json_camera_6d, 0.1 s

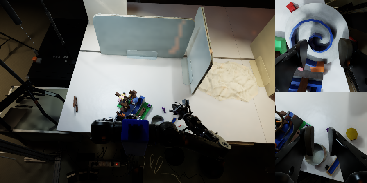R 258 99 1129, -27 -40 88, 94 10 33, 24. L 5 286 1238, 22 54 81, -39 81 -43, 53. Camera 1278, 1 -48 -88
{"right": {"position": [0.258, 0.099, 1.129], "rotation": [0.224, -0.912, -0.343, 0.937, 0.104, 0.334], "gripper": 0.024}, "left": {"position": [0.005, 0.286, 1.238], "rotation": [0.893, 0.221, -0.393, -0.391, 0.813, -0.432], "gripper": 0.053}}

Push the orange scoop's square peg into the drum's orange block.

{"right": {"position": [0.258, 0.099, 1.130], "rotation": [0.224, -0.912, -0.343, 0.937, 0.104, 0.334], "gripper": 0.024}, "left": {"position": [0.000, 0.273, 1.227], "rotation": [0.894, 0.223, -0.388, -0.388, 0.817, -0.426], "gripper": 0.052}}
